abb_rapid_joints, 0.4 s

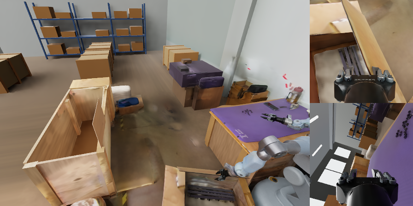R joints -155 -27 95 112 152 18 -20, 569 -71 763, 75 66 -6, 17 -28 -95, 44. L joints 53 13 49 -100 -143 -16 -2, 205 655 441, 40 28 -87, 76 -63 14, 55. Camera -421 1371 1718, 83 -18 -53, -22 -98 0
T_ROB_R: MoveAbsJ [-155.0,-27.3,94.6,111.9,152.5,17.9,-19.7], vmax, fine, tool0;
T_ROB_R: g_MoveTo 43.8;
T_ROB_L: MoveAbsJ [53.2,13.4,49.1,-99.8,-143.2,-15.8,-1.8], vmax, fine, tool0;
T_ROB_L: g_MoveTo 55.0;

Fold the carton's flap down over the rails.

T_ROB_R: g_MoveTo 45.3;
T_ROB_L: MoveAbsJ [57.4,0.0,56.3,-83.4,-142.5,-19.6,11.0], vmax, fine, tool0;
T_ROB_L: g_MoveTo 55.1;
